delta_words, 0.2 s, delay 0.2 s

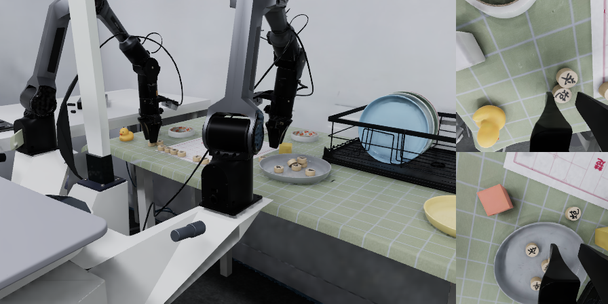R 127 299 1032, -11 99 10, 41 -5 91, 34. L -243 345 1234, 0 100 0, 51 0 -86, 33. Camera 372, 0 30 95, 100 0 0

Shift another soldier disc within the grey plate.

R right 54 down 1 near 2 tipnear 3 ccw 12 tipright 5 close 1 L right 0 close 1
